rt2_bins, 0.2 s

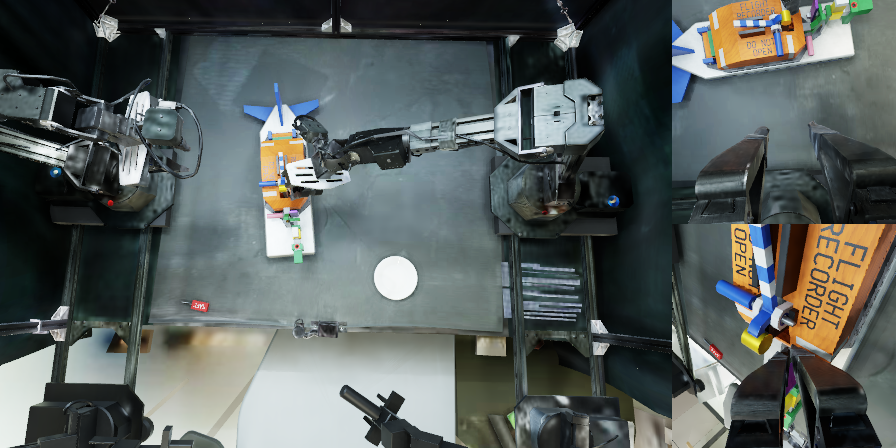R -29 80 96, -19 59 -79, 22 -76 -62, 0. L -6 266 257, 0 -48 -88, -100 1 0, 31. Camera -248 -16 963, 18 0 -98, 3 -100 0

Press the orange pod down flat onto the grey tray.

0 128 128 128 127 129 128 253 128 128 128 128 128 128 134
